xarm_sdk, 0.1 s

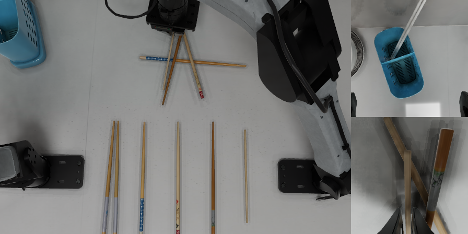R 325 22 17, -1 0 -100, -15 -99 0, 12. L 278 352 294, 45 -2 -89, -2 -100 1, 98. Camera -2 6 712, 18 1 -98, 2 -100 -1
right.set_servo_cartesian([324.5, 21.6, 16.8, 179.8, 0.8, -8.8])
right.set_gripper_position(100)
left.set_servo_cartesian([278.0, 352.4, 294.3, 179.4, -26.6, -0.9])
left.set_gripper_position(850)

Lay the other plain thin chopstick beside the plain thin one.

right.set_servo_cartesian([324.8, 21.8, 17.0, 179.9, 0.8, -8.8])
right.set_gripper_position(34)
left.set_servo_cartesian([277.8, 352.5, 294.4, 179.4, -26.6, -0.9])
